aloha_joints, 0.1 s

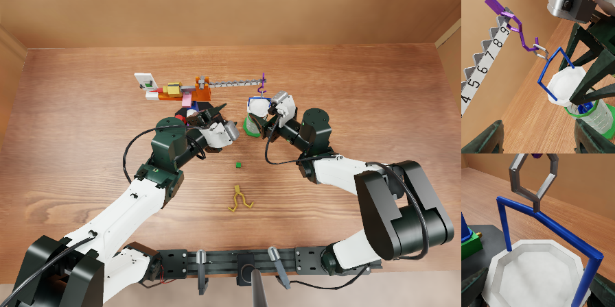R joints 15 102 36 50 -27 -7, 413 -65 139, 72 65 -24, 67 -74 -1, 66. L joints -24 80 35 30 21 42, 355 32 212, 69 -69 -23, -66 -47 -59, 51. Camera 61 25 785, 32 0 -95, -2 -100 -1
[-0.421, 1.389, 0.606, 0.528, 0.375, 0.741, 0.54, 0.268, 1.776, 0.632, 0.868, -0.470, -0.119, 0.69]

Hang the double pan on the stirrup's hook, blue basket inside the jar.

[-0.421, 1.389, 0.606, 0.528, 0.375, 0.741, 0.54, 0.268, 1.776, 0.632, 0.868, -0.470, -0.119, 0.60]
